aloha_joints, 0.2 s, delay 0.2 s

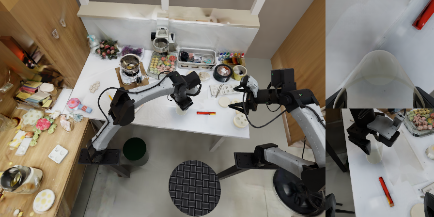R joints 12 58 61 -55 -43 -41, 213 -235 266, 29 76 -57, 93 -36 0, 90. L joints -58 134 124 -68 -1 -3, 272 -27 96, 12 -17 -98, -81 -58 0, 66. Camera -192 50 933, 46 3 -89, 3 -100 -2
[-1.008, 2.333, 2.167, -1.190, -0.014, -0.057, 0.68, 0.208, 1.015, 1.066, -0.958, -0.755, -0.714, 0.92]

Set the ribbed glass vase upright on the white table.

[-1.006, 2.326, 2.106, -1.133, -0.014, -0.054, 0.57, 0.208, 1.015, 1.065, -0.957, -0.755, -0.714, 0.92]
